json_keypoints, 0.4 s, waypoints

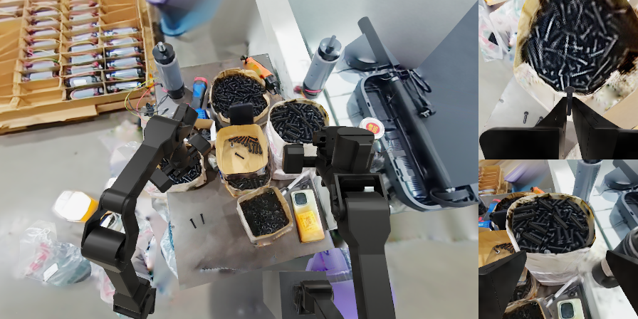R 347 -229 292, 77 0 -63, 0 -100 -1, 85. L 351 118 108, -3 1 -100, 73 -68 -3, 4. Camera 76 -38 858, 39 -1 -92, -1 -100 0
{"right": {"points": [253.8, -229.2, 367.9, 346.7, -176.2, 292.2, 346.6, -281.4, 291.5]}, "left": {"points": [354.6, 116.6, 227.9, 359.7, 109.5, 107.6, 342.4, 125.7, 108.3]}}

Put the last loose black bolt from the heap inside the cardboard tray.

{"right": {"points": [253.8, -229.0, 368.1, 346.7, -175.9, 292.5, 346.7, -281.1, 291.8]}, "left": {"points": [355.6, 114.8, 238.1, 359.3, 109.2, 117.9, 344.7, 122.9, 118.5]}}
